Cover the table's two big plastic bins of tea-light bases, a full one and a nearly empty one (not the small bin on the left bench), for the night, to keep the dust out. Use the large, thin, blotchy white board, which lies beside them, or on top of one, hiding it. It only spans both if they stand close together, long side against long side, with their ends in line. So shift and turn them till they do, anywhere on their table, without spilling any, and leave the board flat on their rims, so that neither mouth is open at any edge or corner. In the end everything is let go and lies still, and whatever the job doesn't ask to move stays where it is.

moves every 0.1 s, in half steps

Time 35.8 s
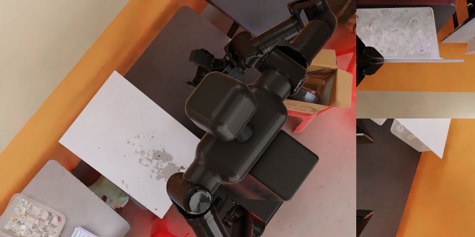C581 R515957373437574521532500595107e623883395 L511970263418501557499400501000e545893201

L488498514
L492500510
L494500503
hold
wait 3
L509500495
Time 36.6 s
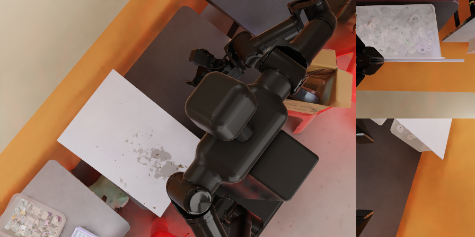C581 R515957373437574521532500595107e623883395 L509970264418501557500400501000e544894201

L516500488
L529488479500500500522
L540478472500500500522
L540454472499500499540
L534432478500500497540
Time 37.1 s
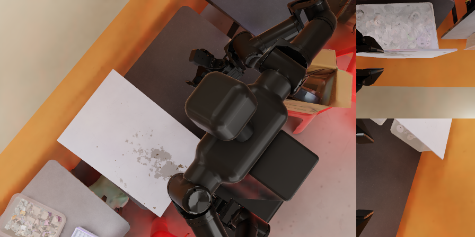C581 R515957373437574521532500595107e623883395 L516963260418499557501400500036e546889198

L529438482500500497540
L522454486499500499540
L512476492499500499540
L507492496500500500537
L504500499500502500522
